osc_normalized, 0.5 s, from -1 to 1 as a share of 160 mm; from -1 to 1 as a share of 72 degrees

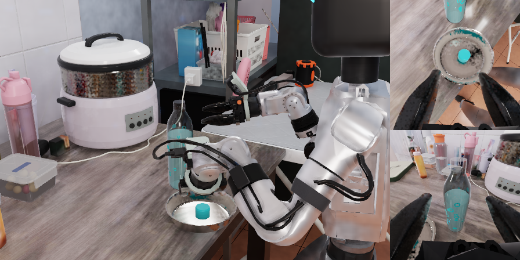R 332 -162 207, 94 28 -17, 28 -96 -1, 77. L 287 54 116, 29 -61 -74, -89 -45 2, 55. Camera 49 831 597, 28 -88 -39, -95 -30 -1

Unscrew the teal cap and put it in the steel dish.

done
